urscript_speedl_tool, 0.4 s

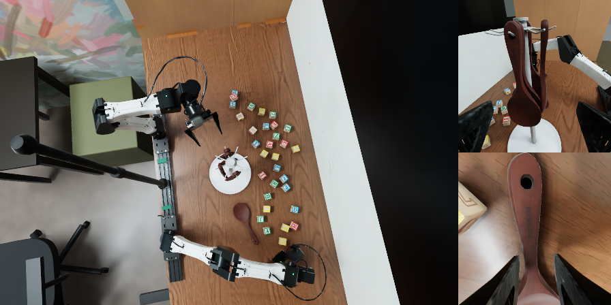R 250 1238 -273, 12 99 3, 67 -6 -74, 35. L -74 914 226, 49 9 -87, -87 7 -48, 91. Camera 1261, 0 98 18, 100 0 0

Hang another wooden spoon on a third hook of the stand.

speedl(in_tool([0.006, -0.004, 0.001, 0.00, 0.01, 0.00]), a=5) # right
rq_move(154) # right
speedl(in_tool([0.000, 0.000, 0.000, 0.00, 0.00, 0.00]), a=5) # left
rq_move(0) # left
